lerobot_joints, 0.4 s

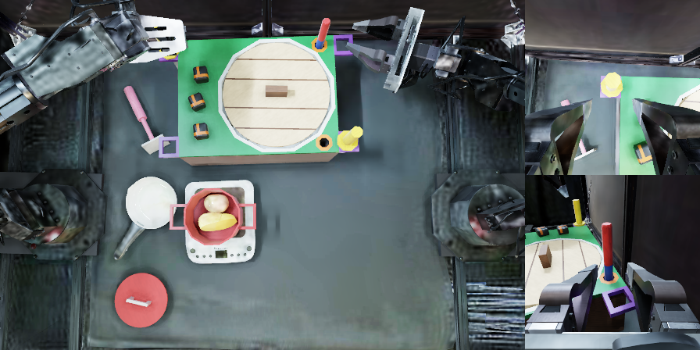R joints -70 4 44 -65 -58 -141, 331 -174 191, 32 93 -16, 94 -33 -2, 33. L joints 38 -3 8 25 69 -63, 305 202 235, 49 1 -87, 6 -100 2, 43. Camera -1 0 851, 11 1 -99, 0 -100 -1
{"right_j1.pos": -70.2, "right_j2.pos": 3.9, "right_j3.pos": 43.6, "right_j4.pos": -64.6, "right_j5.pos": -58.3, "right_j6.pos": -140.9, "right_grip.pos": 53, "left_j1.pos": 37.9, "left_j2.pos": -3.3, "left_j3.pos": 8.3, "left_j4.pos": 25.0, "left_j5.pos": 68.6, "left_j6.pos": -62.9, "left_grip.pos": 70}

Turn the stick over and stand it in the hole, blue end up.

{"right_j1.pos": -66.6, "right_j2.pos": 12.8, "right_j3.pos": 38.0, "right_j4.pos": -63.3, "right_j5.pos": -60.2, "right_j6.pos": -145.0, "right_grip.pos": 55, "left_j1.pos": 37.9, "left_j2.pos": -3.3, "left_j3.pos": 8.3, "left_j4.pos": 25.0, "left_j5.pos": 68.6, "left_j6.pos": -62.9, "left_grip.pos": 73}
